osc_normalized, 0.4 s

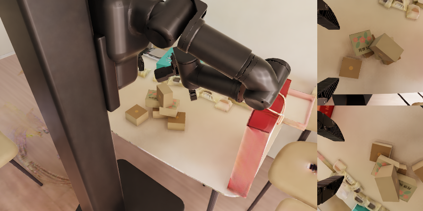R 266 -168 244, 41 5 -91, 63 70 33, 80. L 233 133 212, 4 -34 -94, -99 -14 0, 105. Camera -519 -587 905, 61 47 -65, 61 -79 0

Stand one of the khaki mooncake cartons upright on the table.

[0.049, 0.054, 0.059, -0.184, -0.141, 0.380, -0.36, 0.000, 0.000, 0.000, 0.000, 0.000, 0.000, -1.00]
